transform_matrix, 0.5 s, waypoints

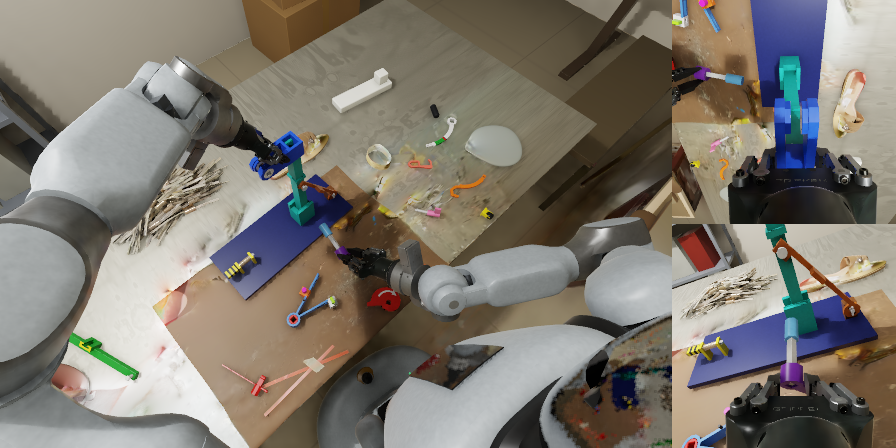R 399 -68 115, 77 26 -58, 9 -95 -31, 28. L 598 -29 335, 8 -49 -87, 98 18 -1, 42. Camera 138 129 960, 36 -24 -90, -55 -83 0
right matrix: 0.630 0.088 0.772 0.399 -0.185 -0.948 0.259 -0.068 0.754 -0.306 -0.581 0.115; gripper: 0.028
left matrix: -0.163 0.983 0.083 0.598 0.853 0.182 -0.490 -0.029 -0.497 -0.009 -0.868 0.335; gripper: 0.042

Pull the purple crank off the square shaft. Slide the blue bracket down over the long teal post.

right matrix: 0.630 0.088 0.772 0.399 -0.184 -0.948 0.258 -0.068 0.755 -0.305 -0.581 0.115; gripper: 0.000
left matrix: -0.162 0.983 0.085 0.599 0.854 0.183 -0.486 -0.028 -0.494 -0.007 -0.870 0.305; gripper: 0.000
